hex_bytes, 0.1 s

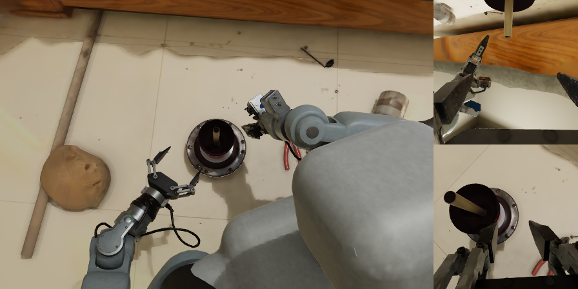R 90 1116 349, -35 89 30, 75 7 65, 43. L -80 1044 233, 55 27 79, -83 6 55, 101. Camera 1364, 0 97 25, 100 0 0

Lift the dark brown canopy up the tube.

8008008008008008009538977FF84383F74F851000
